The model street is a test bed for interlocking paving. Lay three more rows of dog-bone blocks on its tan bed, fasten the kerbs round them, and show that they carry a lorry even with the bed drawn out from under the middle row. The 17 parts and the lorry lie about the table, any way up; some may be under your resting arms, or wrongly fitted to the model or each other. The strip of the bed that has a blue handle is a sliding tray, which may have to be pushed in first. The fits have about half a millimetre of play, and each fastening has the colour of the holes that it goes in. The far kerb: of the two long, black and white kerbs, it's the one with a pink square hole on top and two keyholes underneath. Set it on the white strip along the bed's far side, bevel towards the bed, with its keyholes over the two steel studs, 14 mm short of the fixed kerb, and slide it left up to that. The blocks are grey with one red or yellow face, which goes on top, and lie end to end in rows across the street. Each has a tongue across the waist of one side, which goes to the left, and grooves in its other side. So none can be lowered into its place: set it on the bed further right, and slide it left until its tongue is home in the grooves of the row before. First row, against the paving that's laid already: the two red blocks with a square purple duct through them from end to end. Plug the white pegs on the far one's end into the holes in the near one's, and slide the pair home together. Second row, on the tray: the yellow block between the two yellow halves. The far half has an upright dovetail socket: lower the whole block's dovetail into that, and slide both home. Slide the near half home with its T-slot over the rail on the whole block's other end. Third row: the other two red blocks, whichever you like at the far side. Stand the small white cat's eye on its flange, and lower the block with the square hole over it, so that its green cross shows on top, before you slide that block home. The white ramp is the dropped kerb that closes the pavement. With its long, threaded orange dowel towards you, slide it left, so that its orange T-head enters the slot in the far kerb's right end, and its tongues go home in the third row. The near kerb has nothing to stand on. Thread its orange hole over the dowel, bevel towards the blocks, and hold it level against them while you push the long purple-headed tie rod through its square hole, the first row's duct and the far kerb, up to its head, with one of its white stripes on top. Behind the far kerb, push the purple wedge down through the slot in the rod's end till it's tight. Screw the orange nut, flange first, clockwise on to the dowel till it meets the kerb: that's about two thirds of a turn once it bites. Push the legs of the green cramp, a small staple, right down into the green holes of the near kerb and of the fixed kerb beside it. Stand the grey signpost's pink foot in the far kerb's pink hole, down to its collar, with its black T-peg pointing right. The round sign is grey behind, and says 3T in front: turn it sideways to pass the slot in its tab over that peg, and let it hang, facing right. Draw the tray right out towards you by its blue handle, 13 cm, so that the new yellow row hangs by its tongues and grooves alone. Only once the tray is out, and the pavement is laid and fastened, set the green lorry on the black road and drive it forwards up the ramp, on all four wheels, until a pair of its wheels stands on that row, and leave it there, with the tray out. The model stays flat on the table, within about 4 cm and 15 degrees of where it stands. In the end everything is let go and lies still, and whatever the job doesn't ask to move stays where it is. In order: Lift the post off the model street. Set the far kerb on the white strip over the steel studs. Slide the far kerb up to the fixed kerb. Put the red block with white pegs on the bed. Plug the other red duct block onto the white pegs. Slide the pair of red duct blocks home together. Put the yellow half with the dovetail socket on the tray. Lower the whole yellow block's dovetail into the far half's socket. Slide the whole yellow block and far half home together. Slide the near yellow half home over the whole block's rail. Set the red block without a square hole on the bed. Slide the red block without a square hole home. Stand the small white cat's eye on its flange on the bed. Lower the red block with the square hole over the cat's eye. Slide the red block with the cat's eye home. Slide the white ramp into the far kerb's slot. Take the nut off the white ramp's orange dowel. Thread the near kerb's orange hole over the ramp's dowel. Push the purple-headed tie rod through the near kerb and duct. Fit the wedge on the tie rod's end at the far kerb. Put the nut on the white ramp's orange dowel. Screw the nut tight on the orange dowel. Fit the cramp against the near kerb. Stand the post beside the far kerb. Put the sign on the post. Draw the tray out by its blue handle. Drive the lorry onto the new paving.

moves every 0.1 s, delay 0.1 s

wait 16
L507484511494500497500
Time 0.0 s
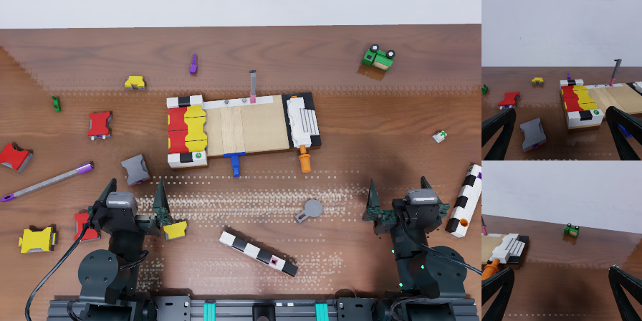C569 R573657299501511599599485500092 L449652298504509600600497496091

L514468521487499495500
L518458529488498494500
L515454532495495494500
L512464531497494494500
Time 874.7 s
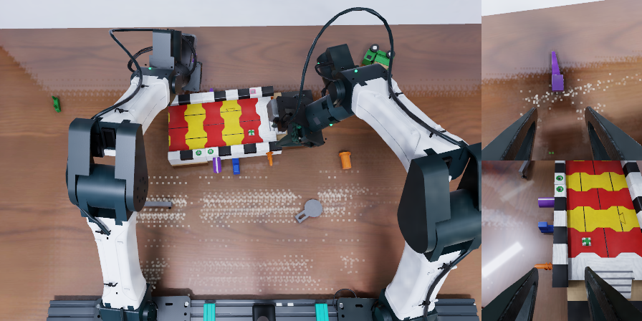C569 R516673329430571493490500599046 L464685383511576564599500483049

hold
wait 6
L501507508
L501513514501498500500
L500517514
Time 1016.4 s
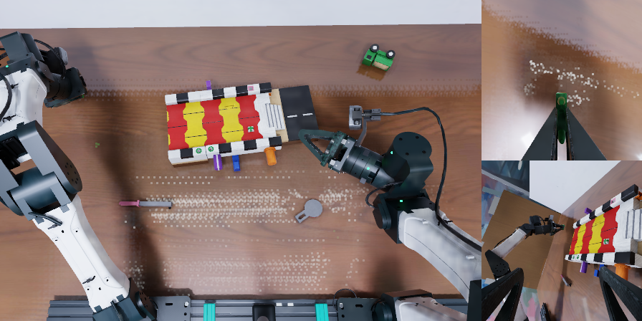C569 R528650320418512556534588532074 L393688373501588547594483530009

R514475504507509506500 L545457510507499486492
R513481504505509505500 L547459508506500485492
R512487503503508505500 L547460506505500485492
R510498504502507504500 L546460504504500485492
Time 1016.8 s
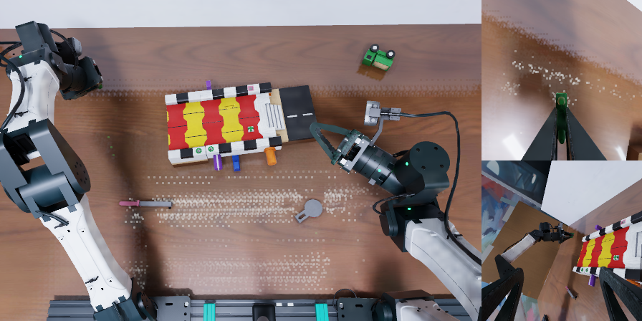C569 R531641319421501561532586540074 L407684376513586549591470530009

R507508505500505503500 L546459503503499485492
R505519506496504502500 L546458502503500485492
R504520507494504502500 L546456502504500485492
R504514507495504502500 L546454501504500485492
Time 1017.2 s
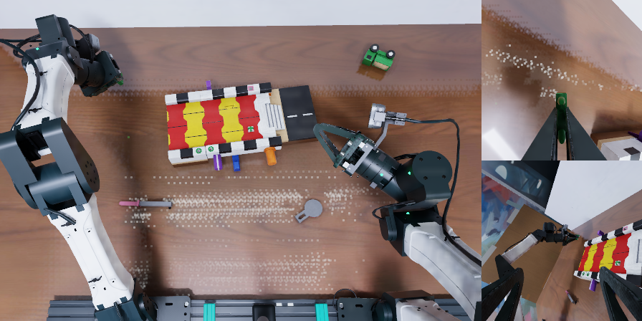C569 R532641319422497562531584544074 L421681377525585547585458531009

R504508507496504502500 L546454499503500485492
R504507507496504502500 L547456496501500485492
R504508507496504501500 L547458494500500485492
R504508507496504501500 L546457494500500484492
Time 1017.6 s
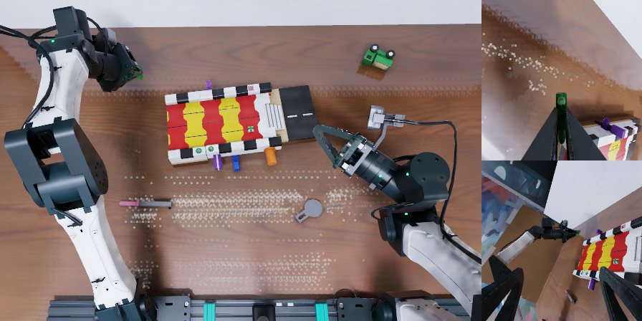C569 R532642319422497563531585543074 L436676377537582545578447532009

R504507507496504501500 L546456492500500484492
R504507507496504501500 L545455490499500484492
R503507507496504501500 L545456488498501485492
R503507506497504501500 L545458486497501485492
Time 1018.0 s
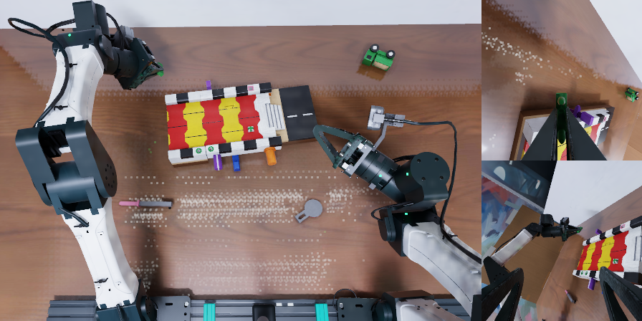C569 R532642319422497563531585543074 L450671375548578540570438536009

R504506506497503501500 L545458487497501485492
R504507506497503501500 L542458487498501485492
R503506506497503501500 L542457485497501485492
R503506506497503501500 L543457483496501485492
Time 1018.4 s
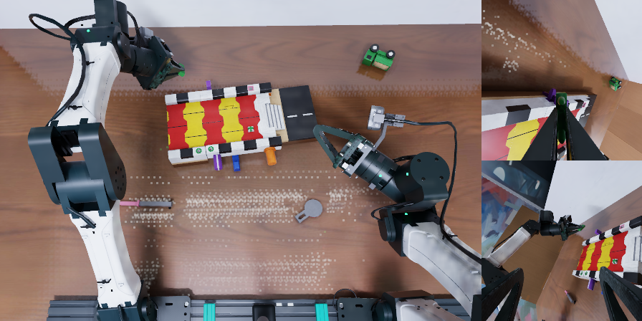C569 R532642319422497563532585542074 L464668372558574534562433540009

R503506506497503501500 L540460482496501486492
R503506506497503501500 L540462480495502485492
R503506506497503501500 L540463477493502485492
R503505505497503501500 L535467476493502486492
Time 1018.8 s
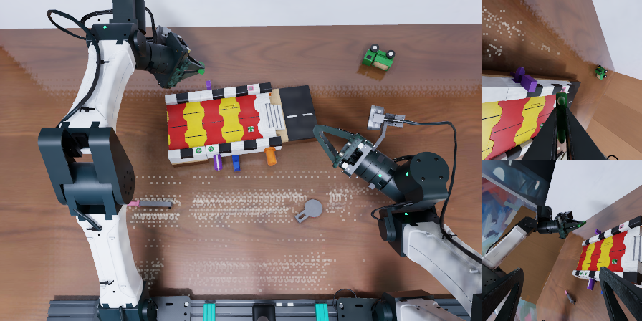C569 R532642319423498563532585542074 L476662368567568528554428544009

R502503504498502501500 L536468473491502487492
R501502503 L537468471490502487492
R501502502 L534470472490502487492
L535469470489503487492
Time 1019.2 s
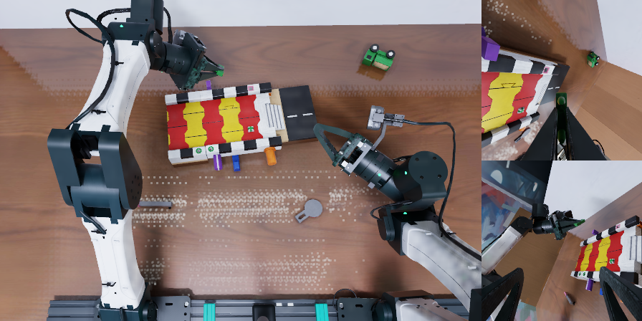C569 R533643320424499565532586540074 L488658363575563521547428550009

L535469468488503487492
L531470469489503488492
L532468467488503488492
L532467465487504488492
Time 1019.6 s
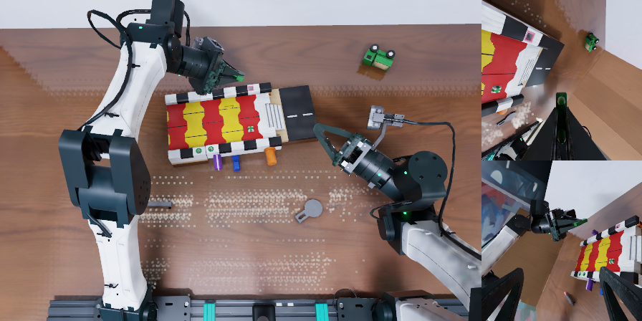C569 R533643320424498565532586540074 L499655357581558511542430557009

L528468466487504489492
L529468464486504489492
L529466463486504488492
L526467464487504489492
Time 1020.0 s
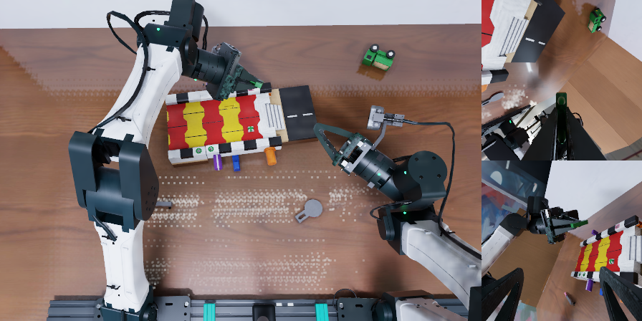C569 R533644320424498565532586539074 L509651349586552500539435566009

L526466462486504489492
L525466462484505490492
L523467463485505490492
L520469466486505491492
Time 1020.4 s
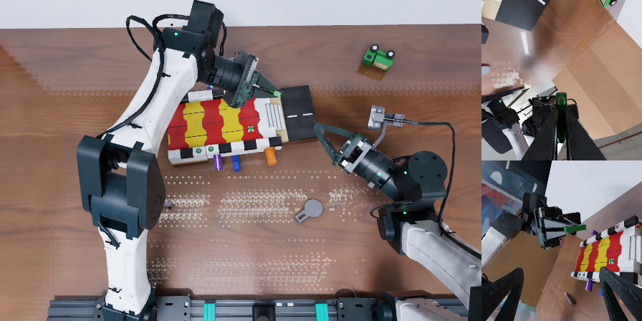C569 R533644320424498565532586539074 L518647340589545489537444574009

L516470469489504492492
L512473472490503493492
L509475474491503493492
L505478480494502494492
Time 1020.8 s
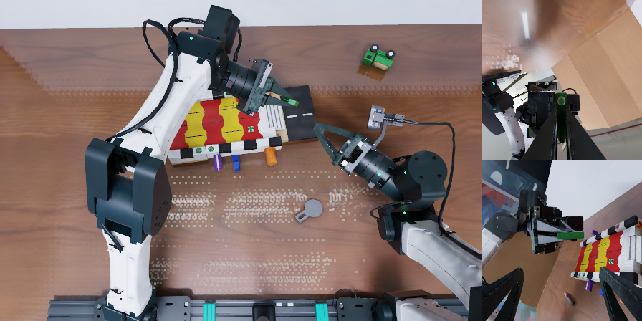C569 R533644320424498565532586539074 L525644333590539481538451579009

L501484485497501495492
L499488488499501496492
L498490488499501497492
L498490489499501497492
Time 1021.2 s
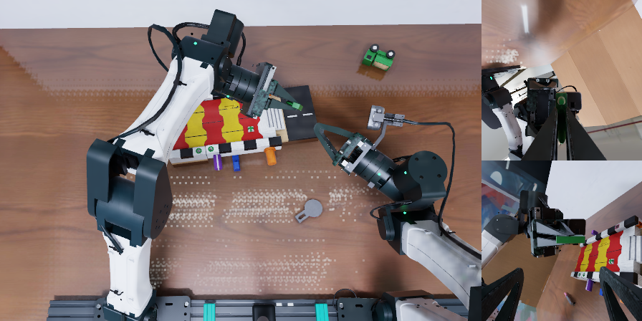C569 R533644320424498565532586539074 L526645332591537479537453580009

L498491489500501496492
L498492489500501496492
L498489489500501497492
L498484489500502497492
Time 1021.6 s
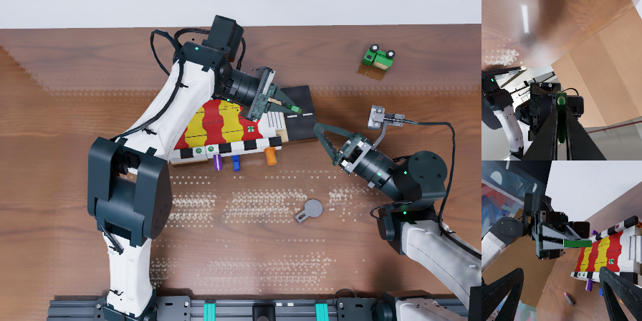C569 R533644320424498565532586539074 L526648331591536479537454581009

L498483490501502497492
L498482490501501496492
L499481492503501496492
L499482491502502496492
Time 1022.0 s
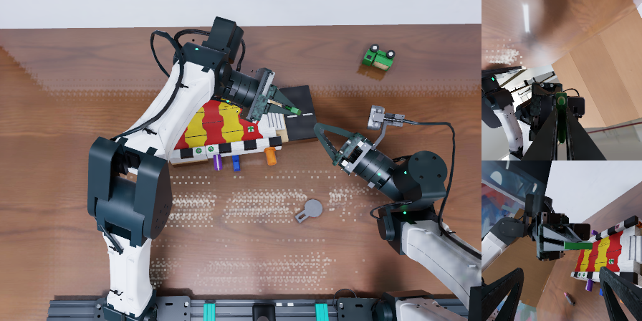C569 R533644320424498565532586539074 L526648331591537479537455581009

L498482490501502497492
L498482490501501496492
L499481492502501496492
L499482491502501496492
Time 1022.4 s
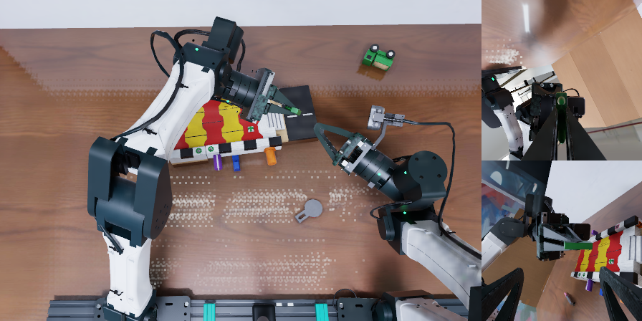C569 R533644320424498565532586539074 L526648331591536479537455581009

L498482490501502497492
L498482490501502497492
L498482490501501496492
L499481493503501496492
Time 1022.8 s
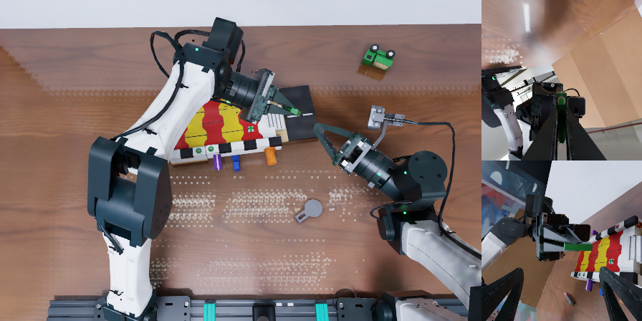C569 R533644320424498565532586539074 L526649331591537479537456582009

L499481492502501496492
L498482490501502497492
L500500500500500500492
L500500500
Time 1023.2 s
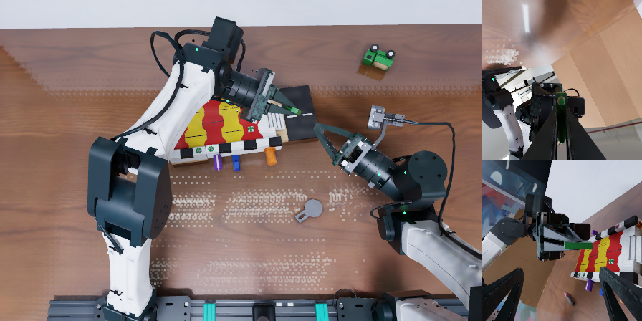C569 R533644320424498565532586539074 L526649331591537479537455581009

hold
L499499498
L500499497
L500499497
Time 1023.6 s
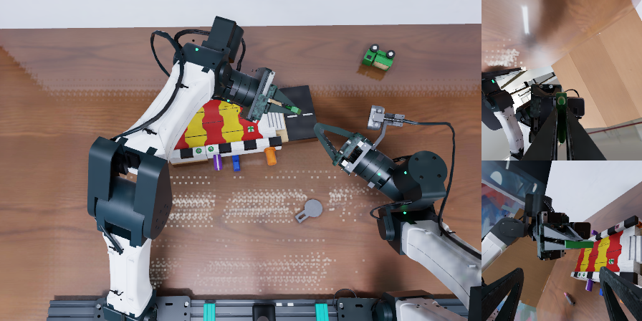C569 R533644320424498565532586539074 L526649332591537480537454581009

L499499497
L499499497
L499499497
L499499497
L499499497
L500499498
L500500499
L500500500500500500492
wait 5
L498495497500500499492
L497490495500500498492
L496485491500501497492
L495481488500501496492
L495481489500501496492
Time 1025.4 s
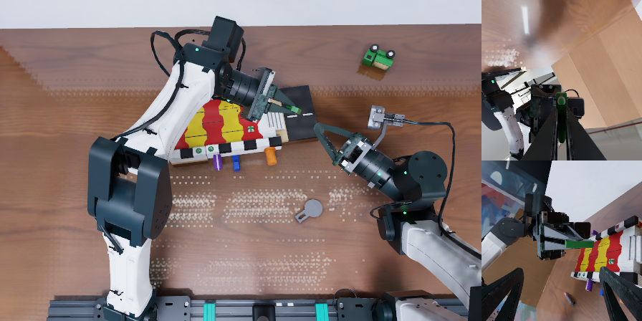C569 R533644320424498565532586539074 L526649332591537480537454581009

L496481490501501496492
L496481492501501496492
L496482492501501497492
L497482492502501497492
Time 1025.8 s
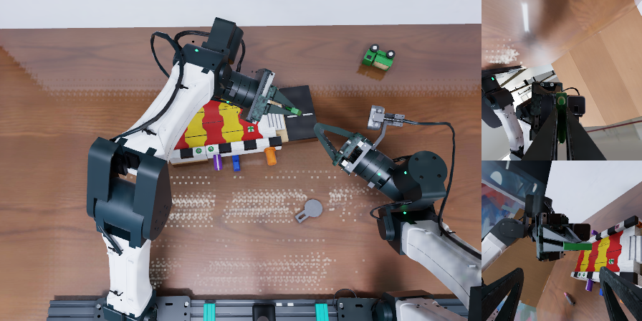C569 R533644320424498565532586539074 L526648330591536479537455581009

L497482494503501497492
L497482494503501497492
L497482494503501497492
L497482495504501496492
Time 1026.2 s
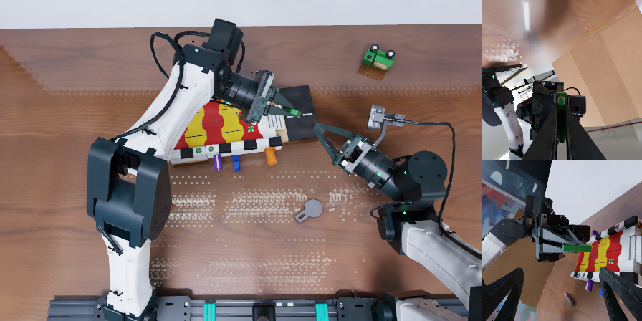C569 R533644320424498565532586539074 L525648330591536478537456582009

L497482495504501496492
L497482495504501496492
L498482495504501497492
L498482495504501497492
L497482495504500497492
L497482496504500497492
L497482495504500497492
L497483494503500497492
L497483494503500497492
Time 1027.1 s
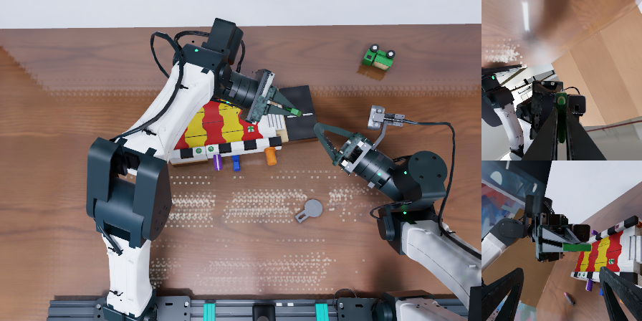C569 R533644320424498565532586539074 L526648330591535478537455581009

L496483494502500497492
L496484494502500497492
L496484494502500497492
L497483494502501497492
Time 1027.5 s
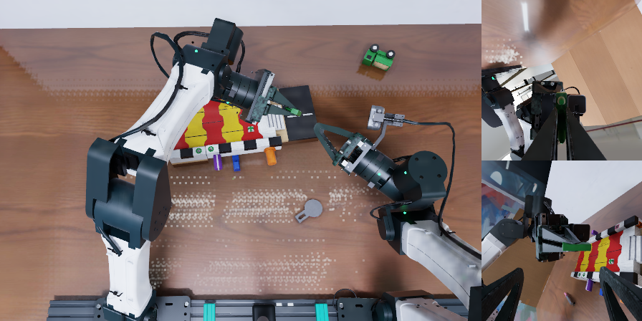C569 R533644320424498565532586539074 L526648330591535479537454581009

L497483494502501498492
L497482494502501497492
L498481496504500497492
L498481497504500497492
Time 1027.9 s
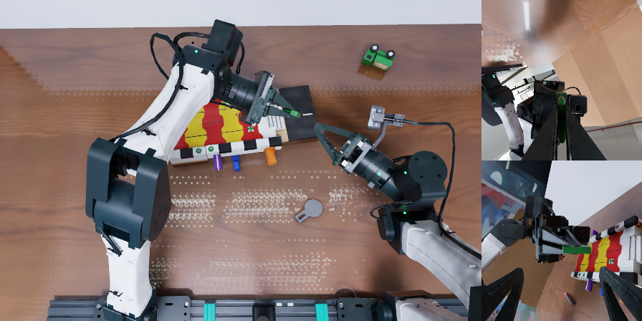C569 R533644320424498565532586539074 L525649330591536478537456582009

L497482497503500497492
L497482496503500497492
L497482496503500497492
L497482496503501497492
L497482496503501497492
L498482496503501497492
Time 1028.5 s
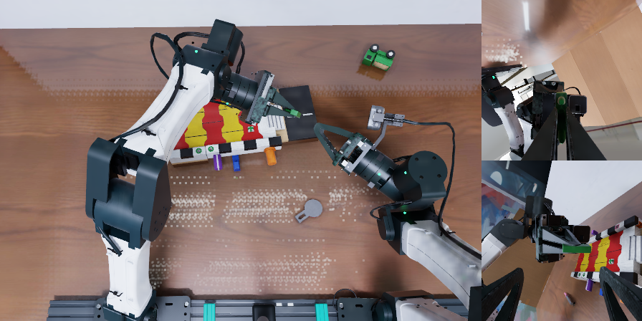C569 R533644320424498565532586539074 L525648330591536478537456582009

L498481497504500496492
L498481497504500496492
L498482496504500497492
L497482495502501497492
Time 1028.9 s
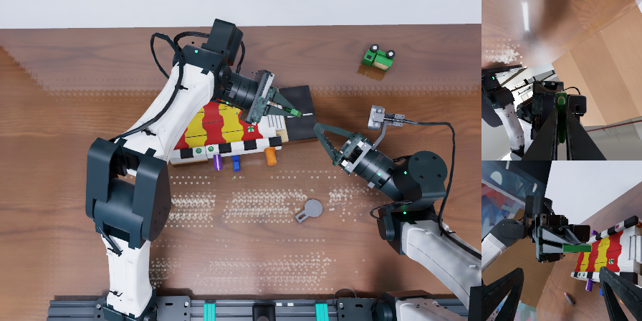C569 R533644320424498565532586539074 L526648330591535478537455581009

L497482495502500497492
L497482496503500497492
L498482496503500497492
L497474493504501496492
